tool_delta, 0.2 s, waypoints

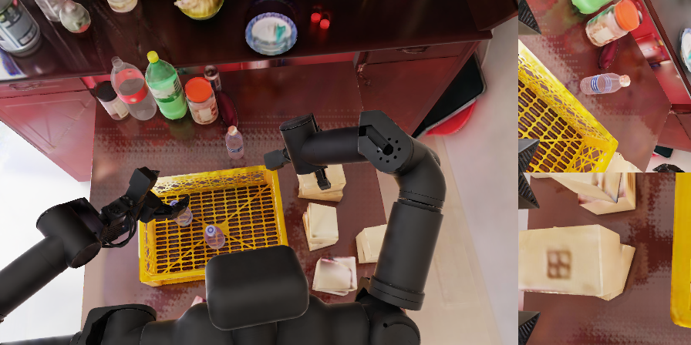R 179 1145 455, 33 94 6, -17 0 99, 103. L -247 1041 373, 41 68 61, 77 9 -63, 103. Camera 1313, -2 93 37, 100 2 0

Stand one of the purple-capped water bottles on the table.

R500500500500500500499 L457508508507487479500
